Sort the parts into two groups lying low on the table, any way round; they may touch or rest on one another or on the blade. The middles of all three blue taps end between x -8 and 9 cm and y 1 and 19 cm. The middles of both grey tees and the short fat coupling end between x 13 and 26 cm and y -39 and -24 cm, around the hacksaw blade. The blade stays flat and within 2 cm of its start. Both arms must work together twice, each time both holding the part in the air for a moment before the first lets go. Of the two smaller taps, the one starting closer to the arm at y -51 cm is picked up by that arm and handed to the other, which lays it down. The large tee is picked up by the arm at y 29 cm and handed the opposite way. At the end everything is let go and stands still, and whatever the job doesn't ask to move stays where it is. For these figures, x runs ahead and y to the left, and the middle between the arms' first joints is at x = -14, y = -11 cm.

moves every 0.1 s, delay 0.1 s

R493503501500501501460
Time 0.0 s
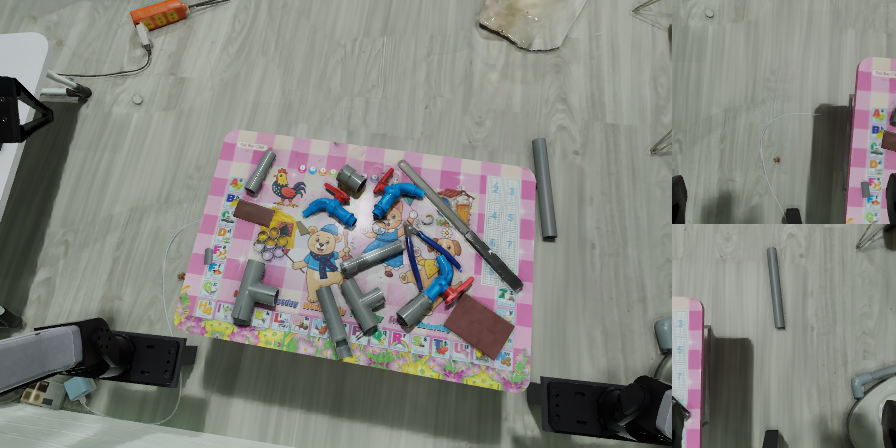C573 R618608294506589544599500487098 L395607318506589546600497492098

R487506502499501503460
R468515504498503507470
R453520507497505509489
R437526509496509512494
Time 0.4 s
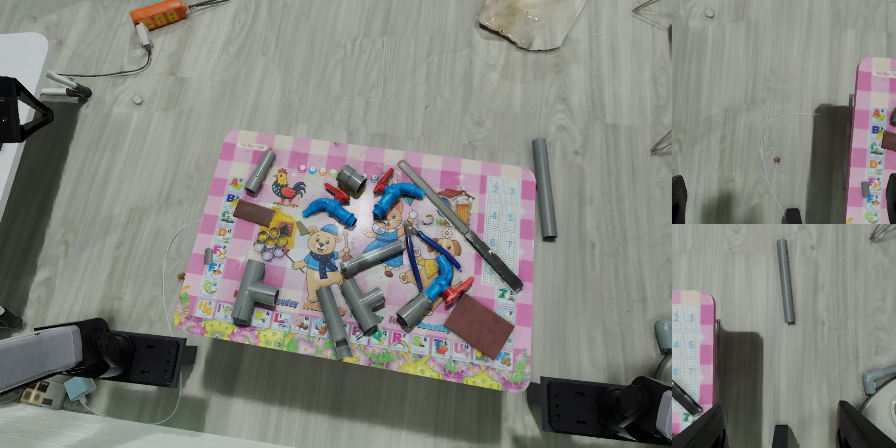C573 R611612295501591541599504488052 L395607318506589546600497492098

R432526510496513512500
R430528512495517512500
R430531515494519512500
R430535518492521511500
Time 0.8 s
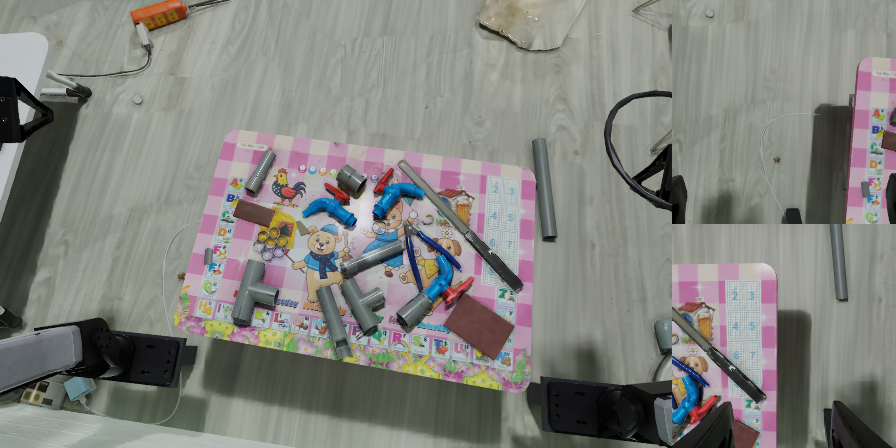C573 R586622296491594533598514485048 L395607318506589546600497492098

R429536518491521509500
R427535518491521508500
R426534518491520507500
R425530520493520505500
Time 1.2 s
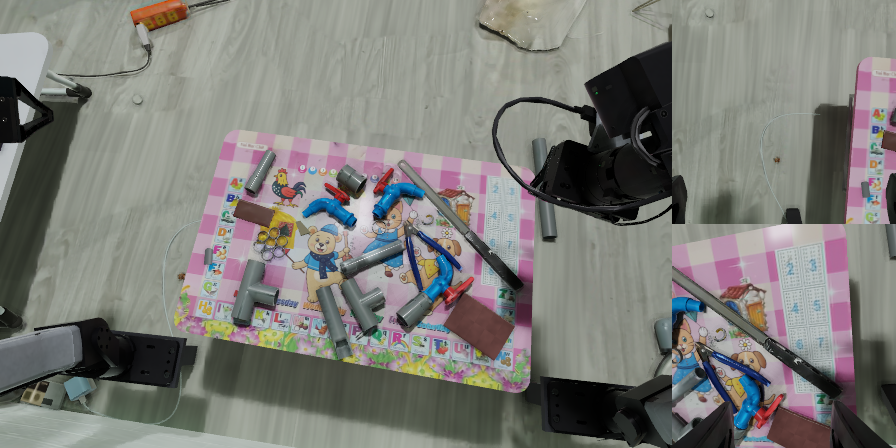C573 R561636299488597520594518471048 L395607318506589546600497492098

R423526521494520505500
R422526520494519504500
R423528518493519502500
R432526514493517501500
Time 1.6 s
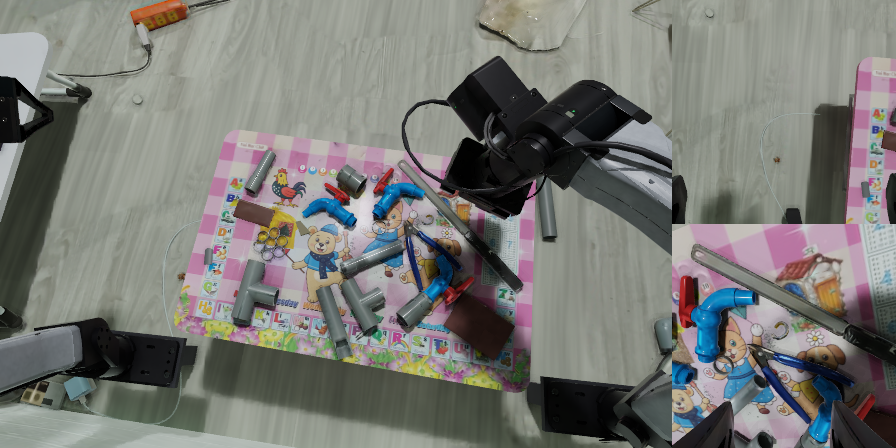C573 R536648305488598512588517456048 L395607318506589546600497492098

R441524509493515499500
R462519503494512499500
R479516499494509497500
R494520495495506496500
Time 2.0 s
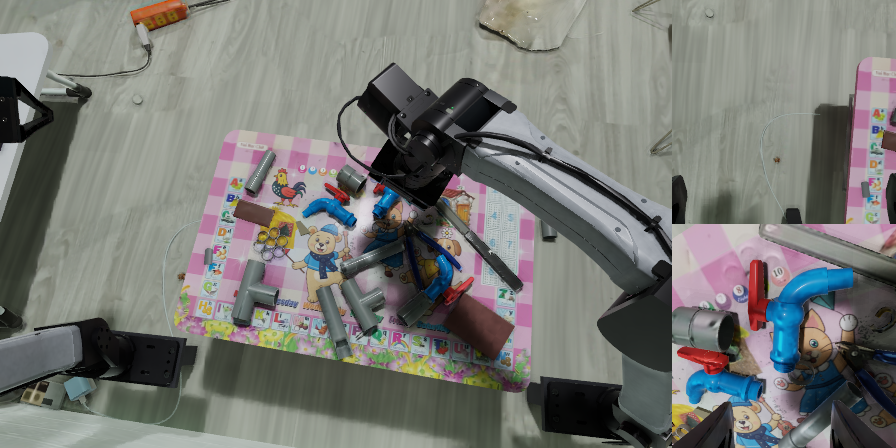C573 R515656310486598511582517446048 L395607318506589546600497492098

R499523496496504497500
R500529495497502497500
R499535496497501497500
R497531498498501498500
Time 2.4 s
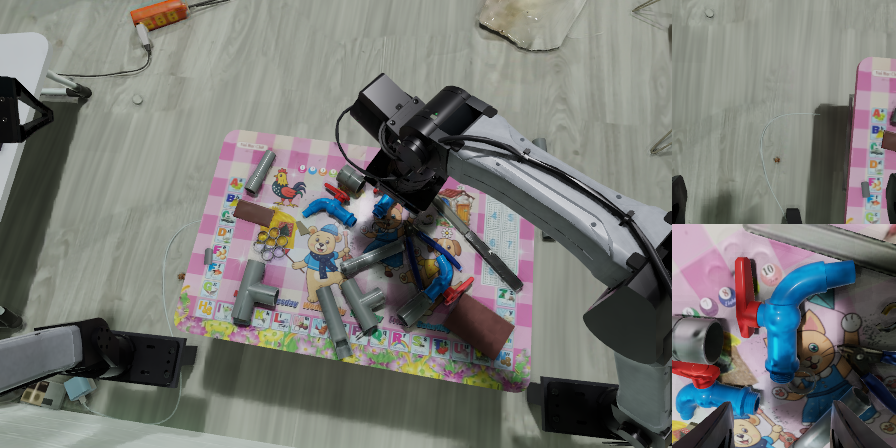C573 R515662310489599509580514442048 L395607318506589546600497492098

R496526499
R497519497
R498513496
R499511496498500498500
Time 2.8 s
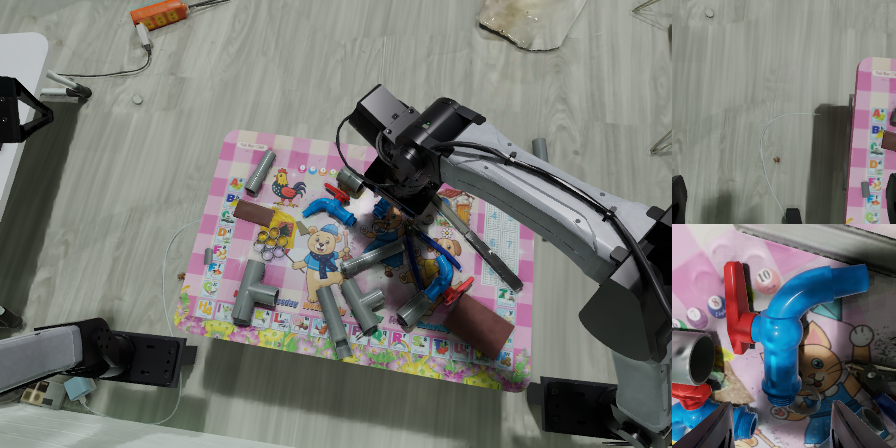C573 R514667311488599509580515442048 L395607318506589546600497492098

R500511495497500497500
R501511494497500497500
R501511494497500497500
R501507495498500498500
